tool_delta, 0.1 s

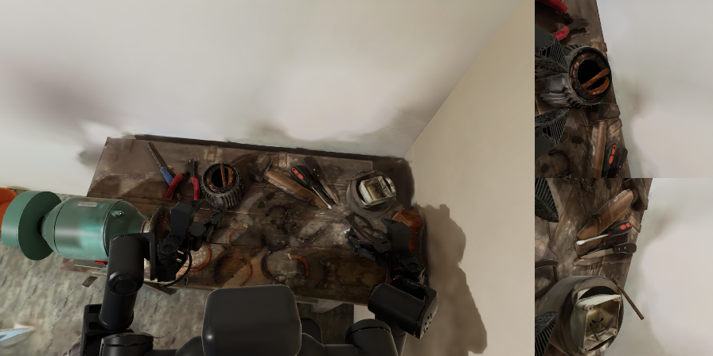R 290 1012 326, -23 57 79, 96 0 28, 95. L -171 955 359, 28 54 79, 94 3 -35, 43. Camera 1154, 0 91 42, 100 0 0

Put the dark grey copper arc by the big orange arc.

L468559512484496511499
